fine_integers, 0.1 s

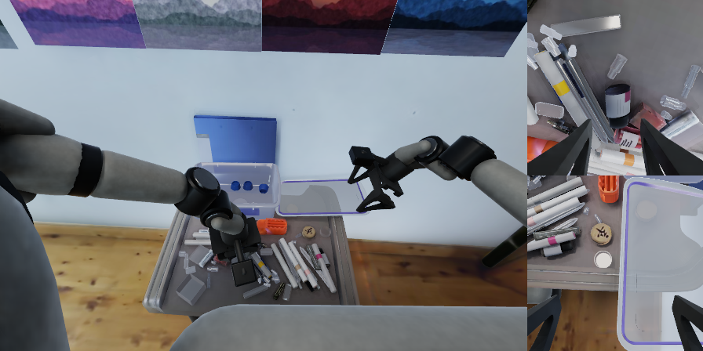R 486 -173 143, 0 55 -83, 100 0 0, 89. L 363 117 62, 0 0 -100, -28 96 0, 40. Base. Camera 63 60 629, 71 0 -71, 1 -100 1
48580,-17320,14294,-18871,-18859,-5657,8907,36261,11732,6178,4434,-31068,55,3955,0,0,0

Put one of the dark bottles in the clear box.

48579,-17318,14300,-18885,-18836,-5670,8907,36061,11827,6017,4285,-31094,-18,4058,-7,-3,-1
